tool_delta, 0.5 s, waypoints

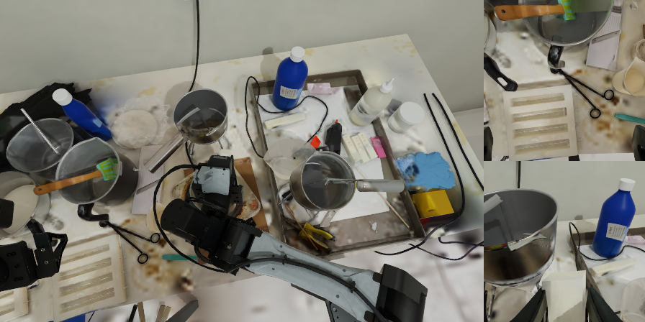R -33 552 215, 13 21 97, 99 -9 -11, 28. L -363 484 28, -8 89 46, 98 -1 19, 98. Camera 794, 1 93 36, 100 -1 0

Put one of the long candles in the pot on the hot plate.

R483500499499501501472 L500500500500500500501
